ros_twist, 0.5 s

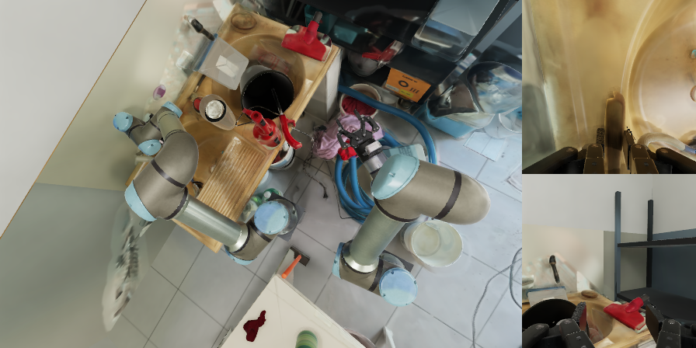R 443 151 427, 57 82 0, 82 -57 0, 65. L 63 919 226, 1 6 -100, -24 -97 -6, 21. Camera 108 74 1407, 1 26 -97, 45 -86 -23

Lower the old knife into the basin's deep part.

right_twist: {linear: {x: 0.000, y: 0.000, z: 0.000}, angular: {x: 0.00, y: 0.00, z: 0.00}}
right_gripper: {position: 0.064}
left_twist: {linear: {x: 0.000, y: 0.000, z: 0.000}, angular: {x: 0.00, y: 0.00, z: 0.00}}
left_gripper: {position: 0.000}
